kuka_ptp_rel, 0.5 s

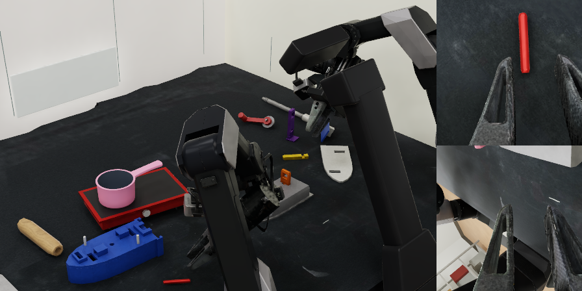R joints 8 93 -94 65 42 14, 323 -183 147, -7 72 -69, -17 -69 -70, 24. L joints -52 96 -56 57 66 -121, 249 248 55, 44 56 -70, 79 -61 0, 30. Camera -491 881 843, 64 -60 -49, -68 -73 0

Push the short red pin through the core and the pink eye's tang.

R: GRIP(25.3)
L: PTP_REL {A1 2.33, A2 1.49, A3 6.20, A4 -12.84, A5 0.17, A6 5.65}
L: GRIP(29.7)
